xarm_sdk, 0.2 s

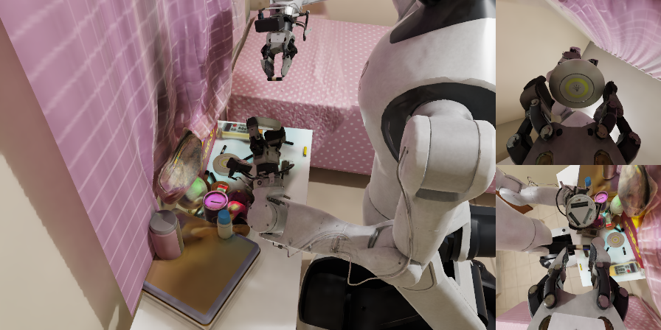R 347 -177 337, -6 77 -64, 95 -15 -27, 39. L 350 -53 261, 28 -80 52, 47 59 66, 95. Camera 174 754 936, 19 -68 -71, -97 -26 -1
right.set_servo_cartesian([347.5, -177.0, 337.2, -157.3, -46.3, 64.2])
right.set_gripper_position(275)
left.set_servo_cartesian([350.1, -53.0, 261.0, 51.5, 32.8, -4.1])
left.set_gripper_position(670)

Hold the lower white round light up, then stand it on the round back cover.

right.set_servo_cartesian([348.3, -173.9, 335.4, -159.4, -46.8, 67.0])
right.set_gripper_position(184)
left.set_servo_cartesian([350.6, -52.8, 261.4, 51.6, 33.7, -4.5])
left.set_gripper_position(421)
